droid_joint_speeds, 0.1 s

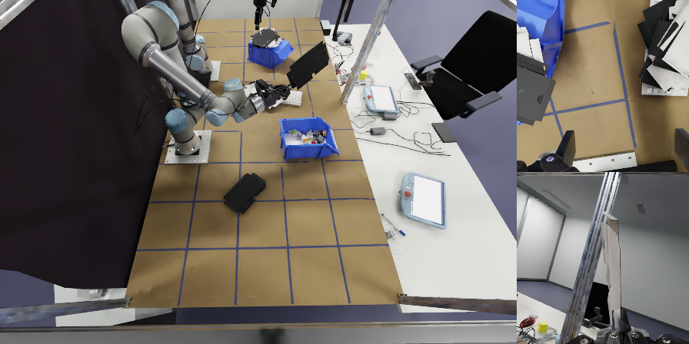R joints 63 -96 127 -50 38 179, 589 -284 366, 88 44 19, 38 -88 28, 1. L joints -88 -84 -91 -100 92 12, 431 261 369, -9 3 -100, -17 -99 -2, 87. Camera 421 -1131 1018, 0 49 -87, 100 -1 -1

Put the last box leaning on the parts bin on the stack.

[-0.67, 0.30, -0.25, -0.11, -0.84, -0.76, 1.00, 0.00, 0.00, 0.00, 0.00, 0.00, 0.00, 0.01]
